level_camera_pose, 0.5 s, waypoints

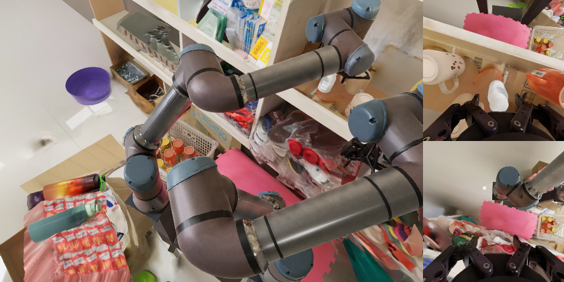R 420 646 339, -1 100 0, -88 0 48, 88. L 460 688 771, 8 98 15, -87 0 49, 88. Camera 1723, 0 82 57, 100 0 0
R605662335499600500412500548088 L615672443508598515413500549088

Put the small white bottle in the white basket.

L615673443509598515413500549088
